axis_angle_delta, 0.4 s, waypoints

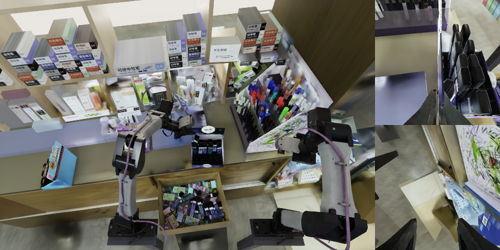R 222 -351 283, 21 -4 -98, 95 -24 21, 40. L 416 43 144, -3 -85 -52, -100 1 3, 2. Camera -133 43 1016, 56 3 -83, 0 -100 -3

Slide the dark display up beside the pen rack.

right position: 0.0 0.0 0.0; rotation: -0.70 -0.71 0.01 0.1; gripper: 4.0
left position: 0.2 -1.7 0.1; rotation: -0.41 -0.46 0.79 2.3; gripper: 0.0
